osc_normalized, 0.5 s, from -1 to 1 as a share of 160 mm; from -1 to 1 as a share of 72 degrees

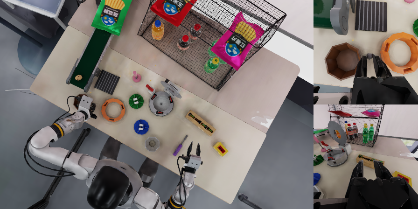R 277 -233 153, 92 22 -31, 24 -97 1, 23. L 213 293 39, 56 4 -83, 13 -99 3, 13. Camera 263 -42 1268, 8 4 -100, 47 -88 0

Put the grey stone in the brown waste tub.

[0.000, 0.000, 0.000, 0.000, 0.000, 0.000, 0.40, -0.093, 0.183, -0.143, 0.023, 0.031, 0.107, 1.00]
